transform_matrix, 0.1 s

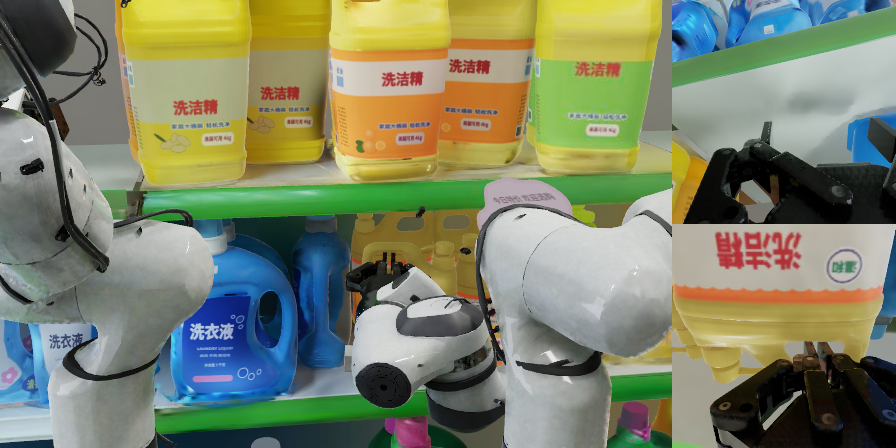R 439 -83 206, 99 -5 13, 5 100 2, 9. L 351 452 385, 45 0 -89, 4 100 2, 87. Camera -826 -28 638, 96 2 -28, 2 -100 0
right matrix: 0.132 0.046 0.990 0.439 0.009 0.999 -0.048 -0.083 -0.991 0.016 0.131 0.206; gripper: 0.009
left matrix: -0.893 0.038 0.448 0.351 0.044 0.999 0.003 0.452 -0.447 0.022 -0.894 0.385; gripper: 0.087

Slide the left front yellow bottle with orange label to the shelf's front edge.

right matrix: 0.123 0.047 0.991 0.438 0.008 0.999 -0.048 -0.083 -0.992 0.014 0.122 0.201
